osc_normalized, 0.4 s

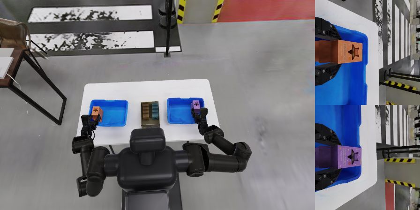R 483 -403 106, 86 -4 -50, -5 -100 0, 50. L 465 421 106, 86 -4 -50, -4 -100 0, 50. Camera -140 -38 1397, 46 -3 -89, -5 -100 1

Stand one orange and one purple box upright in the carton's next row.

[-0.004, 0.005, 0.048, 0.004, 0.004, 0.001, 0.13, -0.001, -0.004, 0.053, -0.002, 0.005, 0.000, 0.13]
